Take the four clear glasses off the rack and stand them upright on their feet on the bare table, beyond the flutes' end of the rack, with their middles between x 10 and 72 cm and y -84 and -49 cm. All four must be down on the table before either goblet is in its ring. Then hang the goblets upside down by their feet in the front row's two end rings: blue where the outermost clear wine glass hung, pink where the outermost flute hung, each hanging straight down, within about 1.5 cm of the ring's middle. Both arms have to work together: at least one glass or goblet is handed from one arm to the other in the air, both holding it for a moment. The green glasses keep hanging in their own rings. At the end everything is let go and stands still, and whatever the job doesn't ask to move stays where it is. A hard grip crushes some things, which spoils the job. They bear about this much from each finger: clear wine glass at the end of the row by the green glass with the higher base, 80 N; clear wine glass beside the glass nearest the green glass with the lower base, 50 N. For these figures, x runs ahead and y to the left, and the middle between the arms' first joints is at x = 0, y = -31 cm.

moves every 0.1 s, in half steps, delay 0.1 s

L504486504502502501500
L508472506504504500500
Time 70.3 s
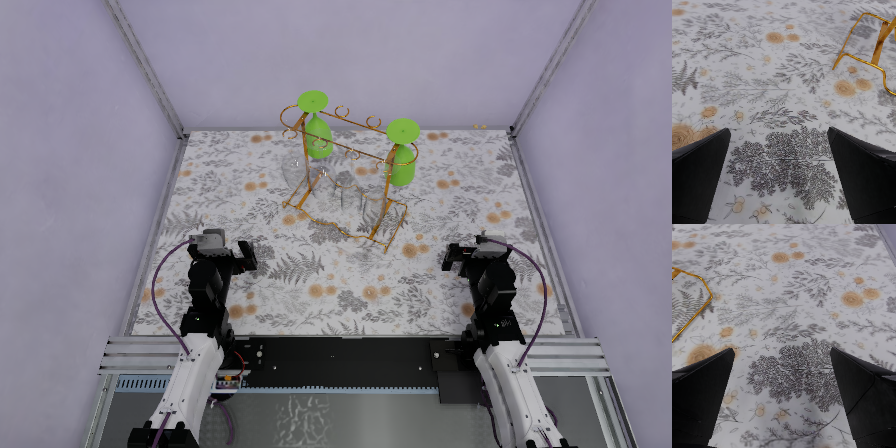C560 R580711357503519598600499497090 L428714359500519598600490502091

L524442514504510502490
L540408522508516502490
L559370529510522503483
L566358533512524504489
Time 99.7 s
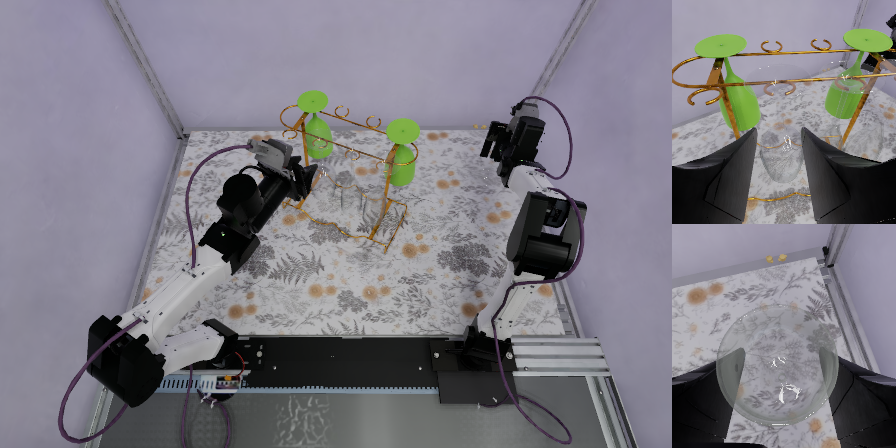C560 R614700432521541589597500477070 L481654379552492585585498448041

R512496499504504500490 L500546504490498511500
R512496499504504500490 L500546504490498511500
R510496498504504500490 L500546504490498511500
R509496500504504500490 L500546504490500511500
R509498500504504500490 L500546504490500511500
R507498499 L498544504491500509500
R507498499 L499540502492500507500
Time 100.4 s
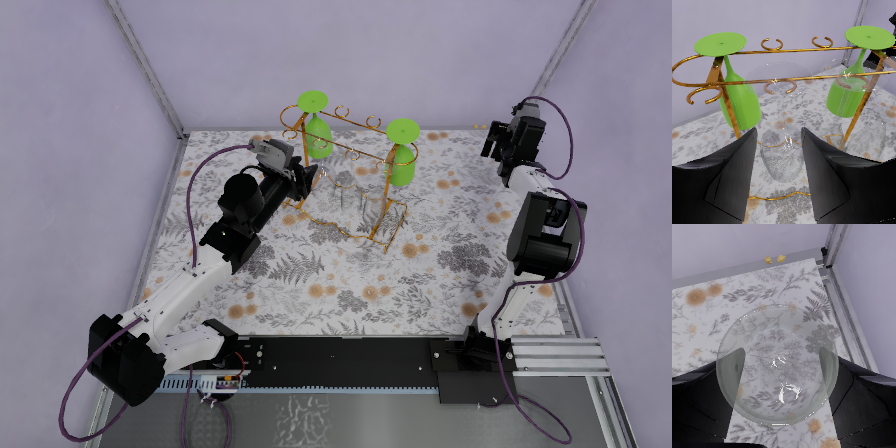C560 R615700432521540589597500477070 L481655380552493585585499448041

R507500499 L499538502492500507500
R507500499 L500534500492500507500
R507500499 L499532502492500507500
R507500499 L499532502492500507500
R507500499 L499532502492500507500
R507500499 L499532502495500506500
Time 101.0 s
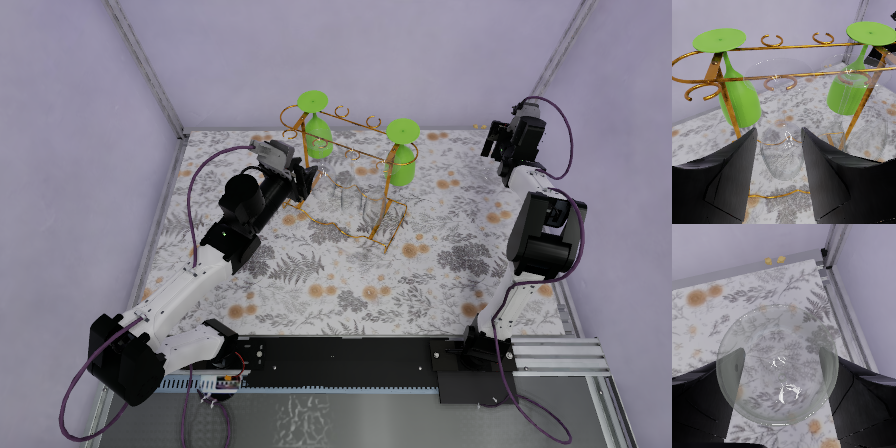C560 R615700432521540589597501477070 L481656380552494585585499448041

R505500498 L499532502495500506500
R505498498 L499530502495500506500
L499524502496500504500
L499520502496500504500
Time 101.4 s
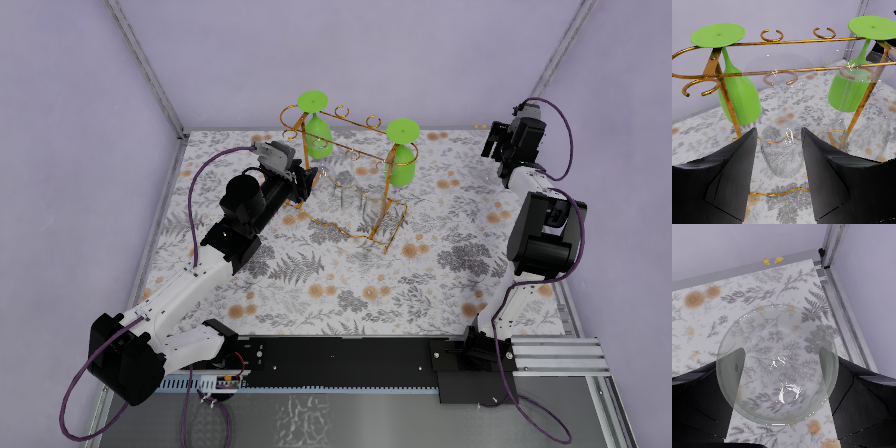C560 R616700432522539589597501475070 L481657380552495585585500448041

L499520502496500504500
L500520500496500504500
L500520500496500504500
L499520502496500504500
R500504500 L499520502496500504500
R500510500 L499520502496500504500
R500514500 L500520500496500504500
R500518500 L499520502496500504500
R499520502 L499520502496500504500
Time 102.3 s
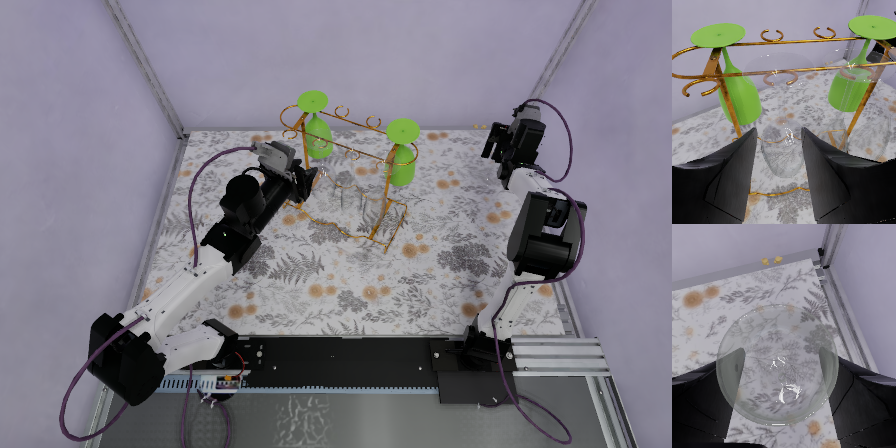C560 R616701431523539589597501475070 L481657380552495585585500448041

R499520502 L499520502496500504500
R499520502 L500520500496500504500
R499520502 L500520500496500504500
R501518503 L500520500
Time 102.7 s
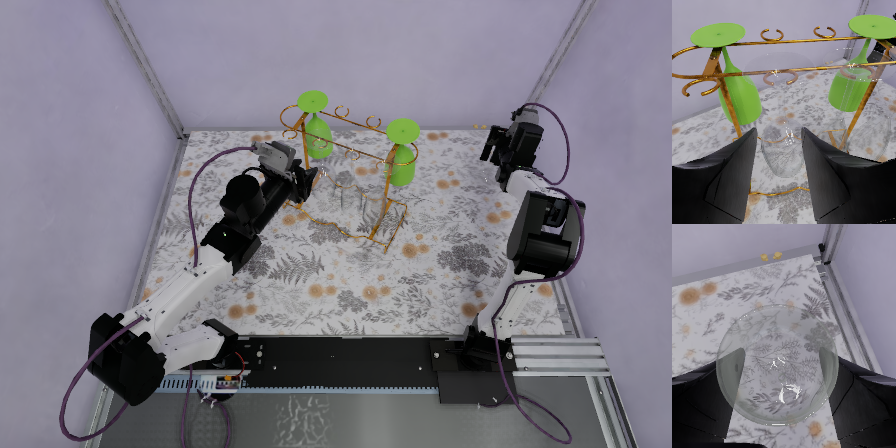C560 R616704431523539589597501475070 L481657380552496585585500448041

R501520503 L499518502
R501520503 L499518502
R499520502 L499518502
R499520502 L499516502
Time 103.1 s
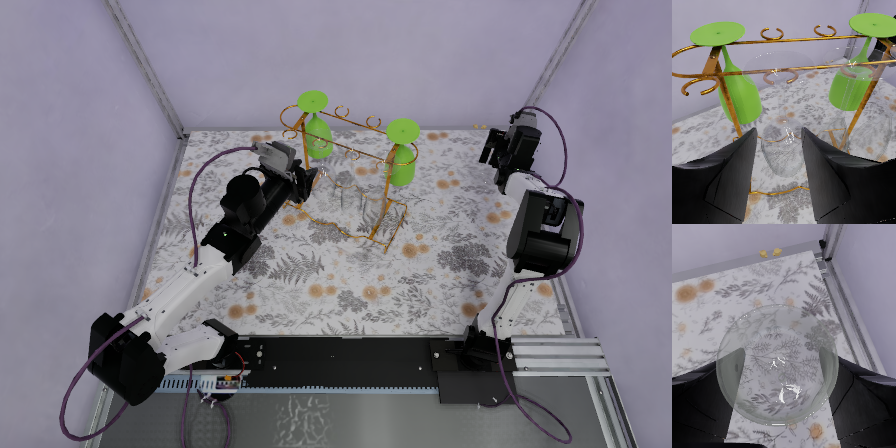C560 R616706431523539589597501475070 L481657380552496585585500448041

R499520502 L500516500
R499524502 L500516500
R498530499 L498514499
R498536499 L497514501
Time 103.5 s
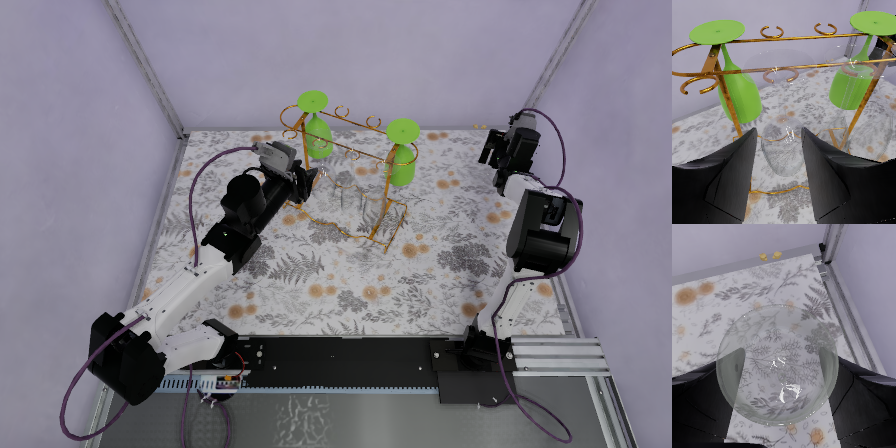C560 R616707432523536590597501475070 L481658380552497585585500448041

R497540496 L497512501
R496546494492500503490 L500510500
R496552491490500502490 L500510500
R496556491489500504490 L500510500
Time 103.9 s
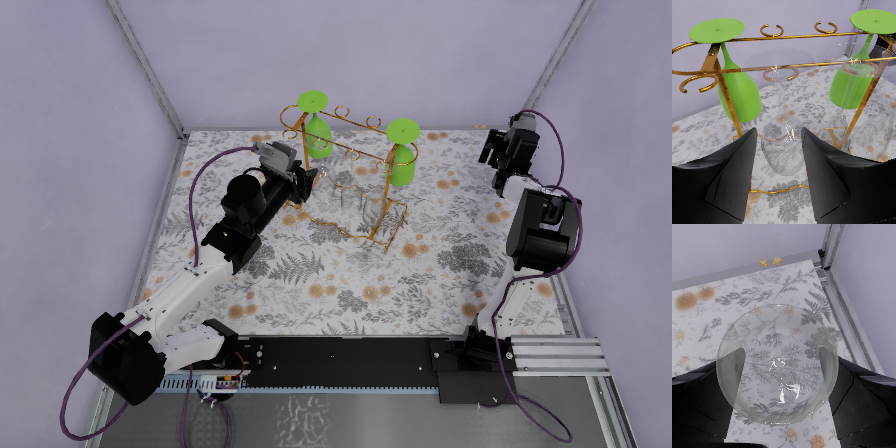C560 R616706433524533591597501475070 L481658380552497585585500448041

R500500500500500500490 L500510500
R500500500500500500490 L500510500
L498510499
R499504497 L497510501
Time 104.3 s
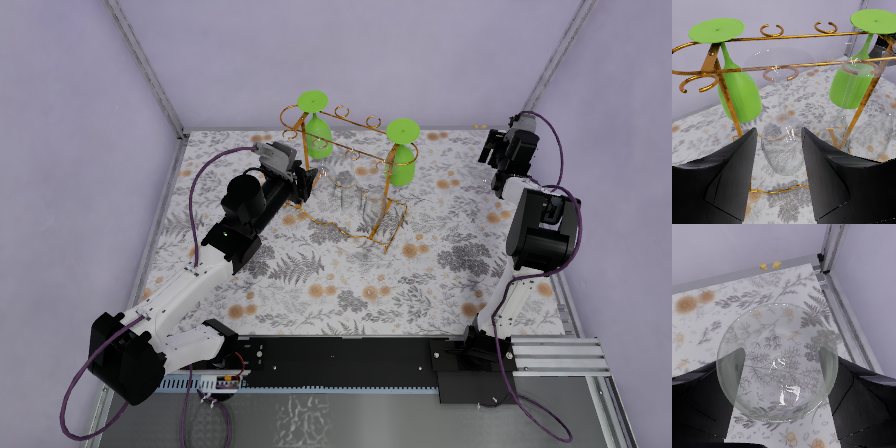C560 R617706433524532592597501475070 L481658380552497585585500448041

R499504497497500501522 L506510510500500500500
R499504497497500501522 L513510520504500497500
R496500487497500501519 L522510533507500495500
R492496476 L526502542513500491500
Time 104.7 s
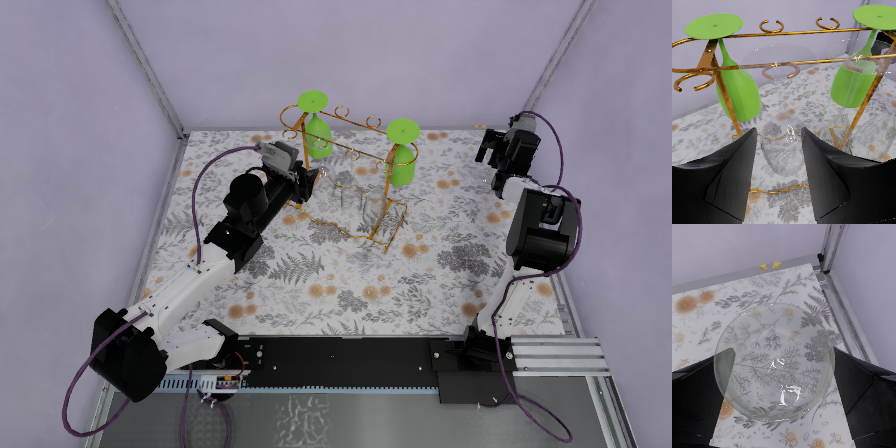C560 R617707433524532592597501475090 L482661382552498585585500448041

R487486451 L527492540516500490500
R482466433 L526484538520502487500
R479438425505500498500 L521478529520502487500
R480428428508500497500 L520474523520502487500
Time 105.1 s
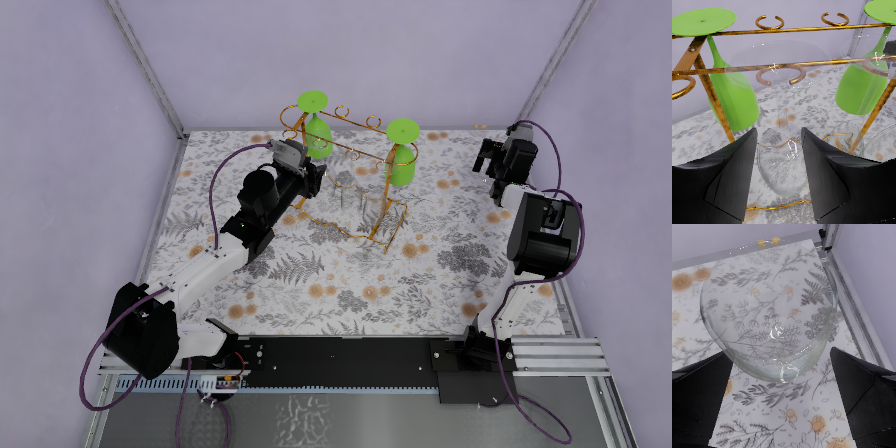C560 R614709424524536590597501475090 L486664389552494585585500448041

R485444450507500499500 L511474514517500488500
R488466461 L510476512514500489482
R490482466 L509478509513500491482
R492492471 L508484506510502494465
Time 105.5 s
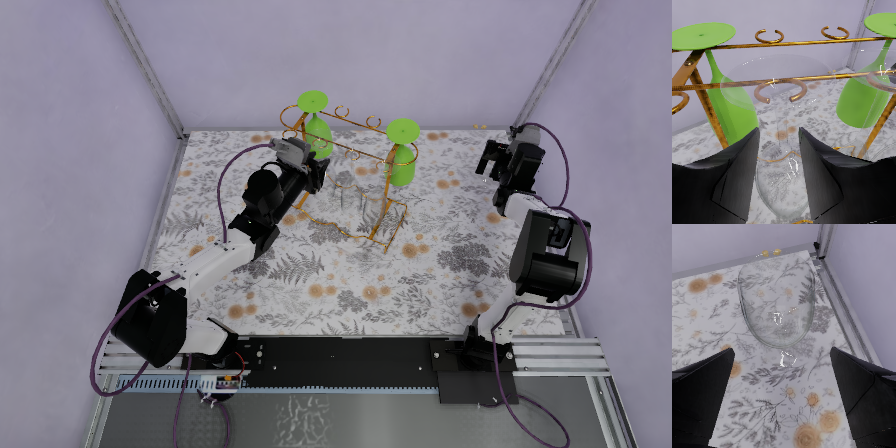C560 R612702417524532592597501474090 L488663391552488585585500448024

R494486481 L505486503507502495477
R496482491 L500486500506500496487
R497488492 L501486498504500496491
R497490492 L501486498504500496491
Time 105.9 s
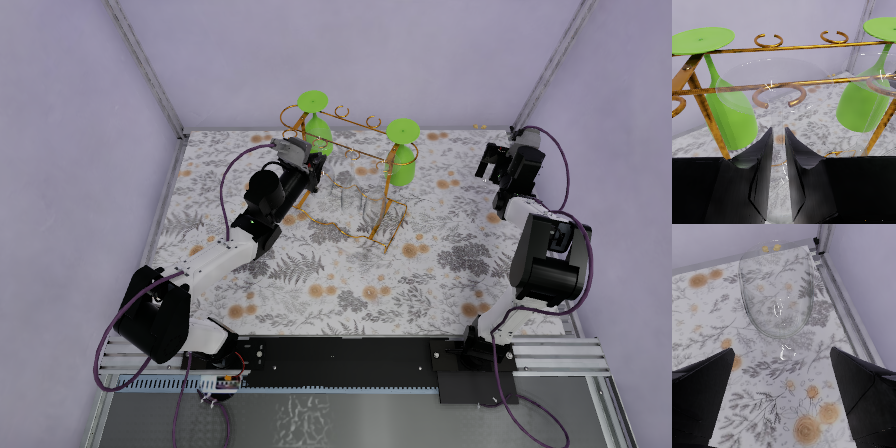C560 R612702416524532592597501474090 L489663392552487585585500448010

R497490492 L500486500506500496491
R497490492 L501480498507500495491
R495490493 L501472498508500493491
R495490493 L499466497510500494491
R495492493 L498460495511502492491
R496496494 L496458491513500493491
R496498494 L493454487513500491491
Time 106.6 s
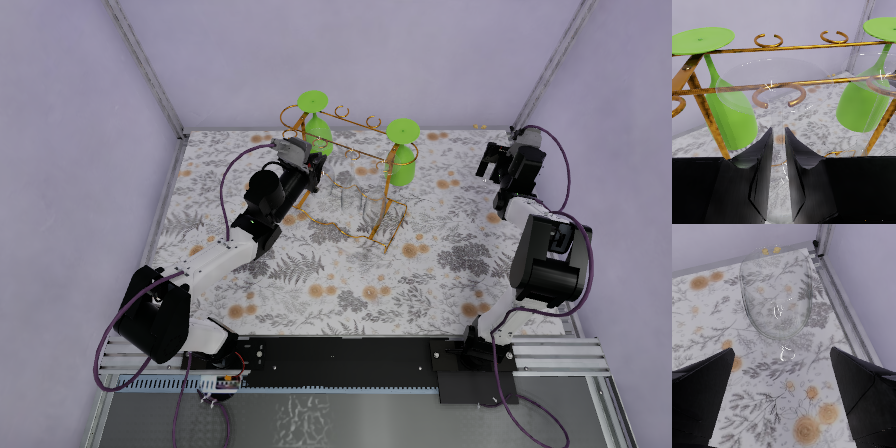C560 R612700416524531592597501474090 L489663392552487584585500448010

R496498494 L488454483513500491491
R496500494 L484454479513500491491
R496500494 L486452479513500491491
R496500494 L486454475513500491491
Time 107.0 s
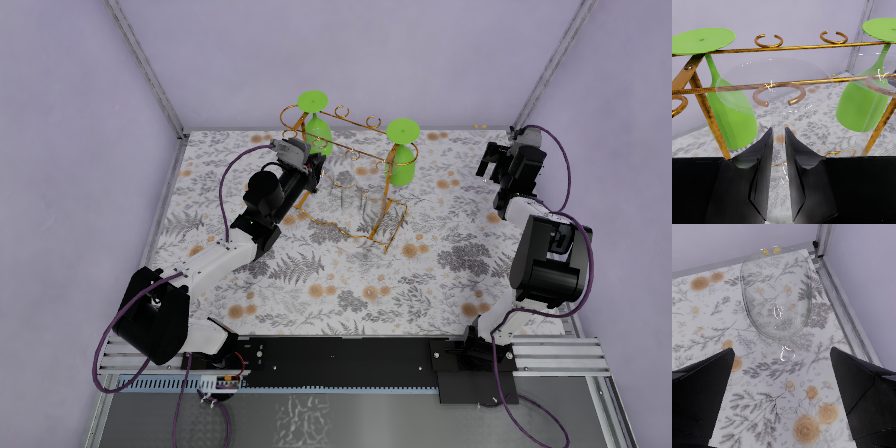C560 R612700416524531592597501474090 L488662391552486584585500448010

R496502494 L486460475513500493491
R496502496 L486464475511500492491
R496502494 L487462480511500492491
R496502494 L490466484510500494491
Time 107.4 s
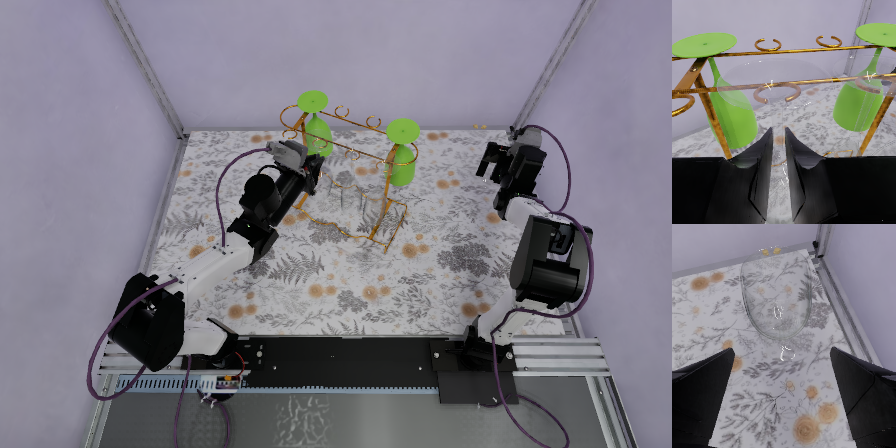C560 R612700416524531592597501474090 L487661389552485584585500447011

R496502496 L491468487510500494491
R496502496 L493470487510500494491
R496502496 L493470487510500494491
R496502496 L492470489510500494491
R496502496 L492470489510500494491
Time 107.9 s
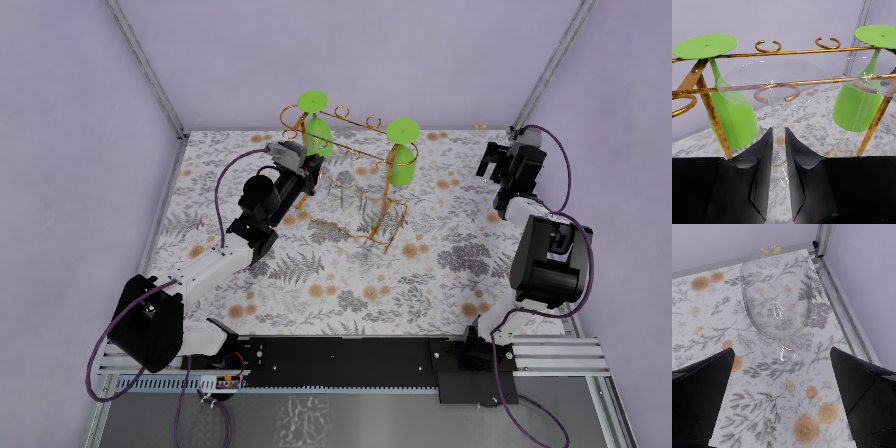C560 R612700415524531592597501474090 L487661389552484584585500447010

R497502496 L492470489510500494491
R497500496 L492470489510500494491
L492470489507500495491
L492470489507500495491
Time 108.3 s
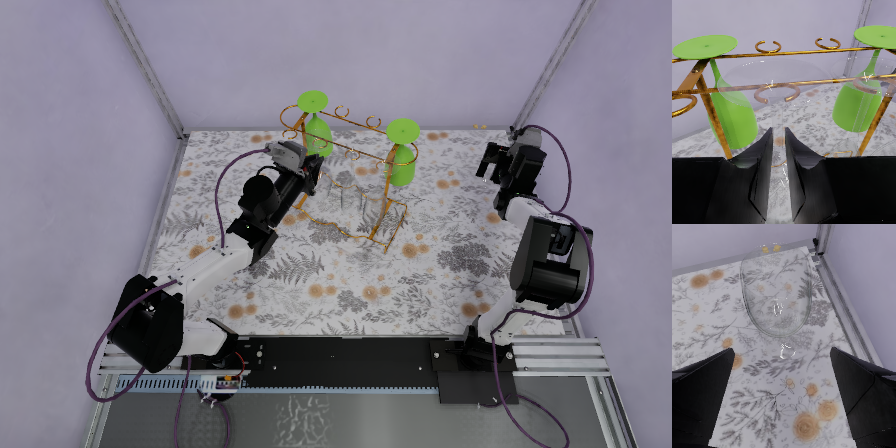C560 R612700415524532592597501474090 L487661388552484584585501447010

L492470489507500495491
L492470489507500495491
L492470489507500495491
L492470489507500495491
L492472489507500495491
